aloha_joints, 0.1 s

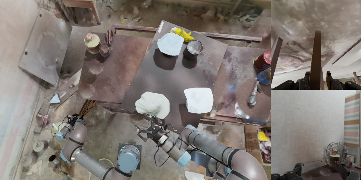R joints 146 -70 132 121 -93 -179, 235 258 1128, 60 80 -7, 80 -60 0, 76. L joints 160 25 42 -149 -144 106, 287 848 278, 74 -36 -57, 48 88 7, 35. Camera 172 278 2103, 23 2 -97, 9 -100 0
[2.795, 0.441, 0.741, -2.605, -2.521, 1.845, 0.40, 2.551, -1.229, 2.310, 2.120, -1.623, -3.125, 0.87]

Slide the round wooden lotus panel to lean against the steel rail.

[2.795, 0.439, 0.739, -2.595, -2.514, 1.843, 0.24, 2.551, -1.229, 2.310, 2.120, -1.623, -3.125, 0.87]
